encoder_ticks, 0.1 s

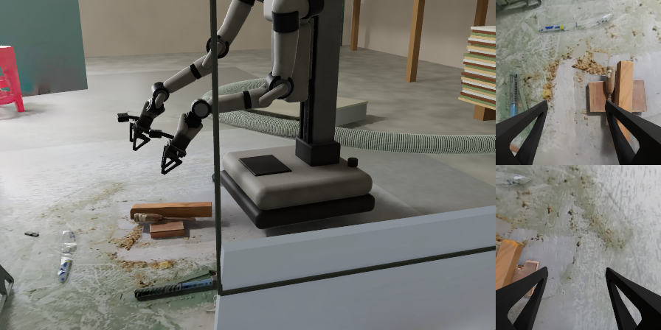R joints -20 -8 22 -41 -28 32 -7, 594 -262 268, 46 -14 -88, 3 -99 17, 76. L joints 12 -6 -10 -90 -16 48 0, 536 97 279, 56 -1 -83, -16 -98 -11, 77. Torso joints 246. Base. Camera 805 1719 882, -31 -89 -34, -94 34 0
1815,1958,2296,1584,1724,2410,1964,76,2183,1983,1929,1026,1865,2597,2053,77,246,0,0,2048

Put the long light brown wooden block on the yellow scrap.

1802,1956,2300,1586,1722,2437,1956,72,2186,1978,1910,1002,1865,2629,2058,77,231,0,0,2048
